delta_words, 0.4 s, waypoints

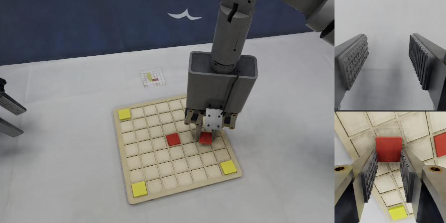R 77 483 298, -1 100 5, -99 -1 11, 23. L -288 431 290, 37 93 5, 19 -2 -98, 42. Camera 519, 0 81 58, 100 1 0

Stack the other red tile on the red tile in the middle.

R left 67 up 2 away 3 tipaway 1 ccw 19 close 11 L right 0 tipaway 1 open 2
